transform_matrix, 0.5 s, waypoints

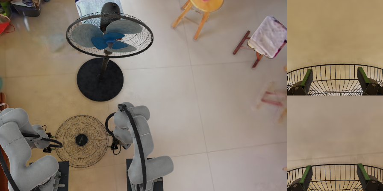R 239 -115 14, 3 49 -87, -100 3 -1, 90. L 234 319 20, 2 -51 -86, 100 5 -1, 91. Camera 0 -3 2250, 26 -17 -95, -5 -98 17
right matrix: -0.021 -0.999 0.026 0.239 -0.870 0.031 0.492 -0.115 -0.493 -0.013 -0.870 0.014; gripper: 0.090
left matrix: -0.045 0.999 0.021 0.234 0.859 0.050 -0.510 0.319 -0.510 -0.005 -0.860 0.020; gripper: 0.091

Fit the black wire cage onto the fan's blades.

right matrix: -0.038 -0.999 0.021 0.239 -0.868 0.044 0.495 -0.085 -0.495 0.001 -0.869 0.009; gripper: 0.091
left matrix: -0.046 0.999 0.025 0.238 0.863 0.053 -0.502 0.290 -0.503 -0.001 -0.864 0.009
